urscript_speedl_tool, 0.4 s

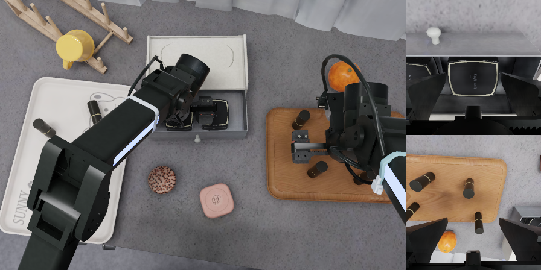R 247 735 193, 0 98 20, -100 0 -1, 89. L -53 844 304, -1 98 21, -100 0 -2, 78. Camera 890, 0 96 29, 100 0 0

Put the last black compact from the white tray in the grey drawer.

speedl(in_tool([0.000, 0.000, 0.000, 0.00, 0.00, 0.00]), a=5) # right
rq_move(0) # right
speedl(in_tool([-0.015, 0.006, -0.086, 0.00, 0.00, 0.00]), a=5) # left
rq_move(31) # left
